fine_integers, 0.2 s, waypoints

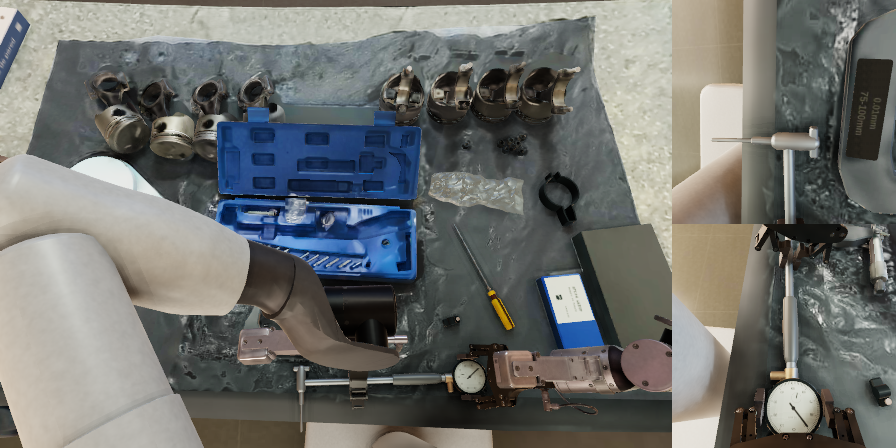R 190 -45 25, -6 68 -73, 100 8 0, 54. L 173 135 17, -24 -2 -97, 97 9 -24, 10. Camera 146 163 767, 36 3 -93, 7 -100 0
18975,-4519,2507,-16919,-18387,-6688,5380,17291,13486,1659,-19902,-21944,2694,1018

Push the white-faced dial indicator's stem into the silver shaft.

18863,-4519,2411,-16868,-18336,-6755,7060,17281,13398,1669,-19891,-21945,2697,2518
